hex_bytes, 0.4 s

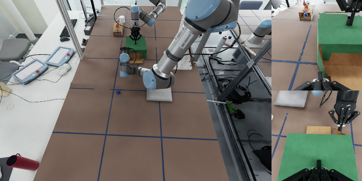R -7 884 1219, 1 94 -34, -100 0 -4, 0. L -101 969 1070, -2 71 71, 100 0 3, 0. Camera 1013, 0 82 58, 100 1 0

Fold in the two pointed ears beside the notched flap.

800800800800800800FF88678DF85D800800800FF1
